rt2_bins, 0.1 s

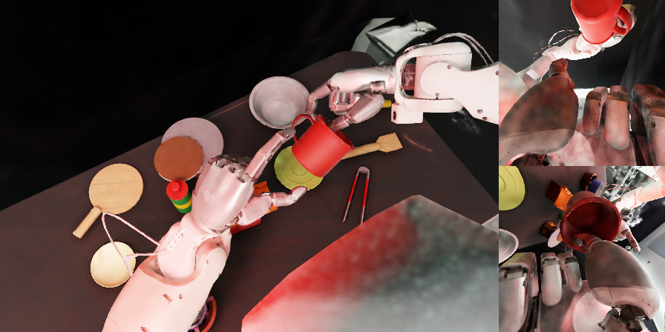R 427 -201 240, -15 77 -62, -97 1 26, 1, tips -38 -92 190, -35 -97 189, -23 -78 100, -3 -80 92, 15 -86 82. L 362 -88 321, 2 -99 -10, 58 -7 81, 93, tips -58 52 197, -60 161 194, -19 78 98, 0 79 92, 19 85 82. Camera 203 79 817, 34 -20 -92, -51 -86 0

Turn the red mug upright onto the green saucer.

0 132 128 115 108 123 132 255 128 128 128 128 128 128 128 128 128 128 128 128 128 128 128 128 128 128 128 128 128 1 128 128 128 128 128 128 128 128 128 128 128 128 128 128 128
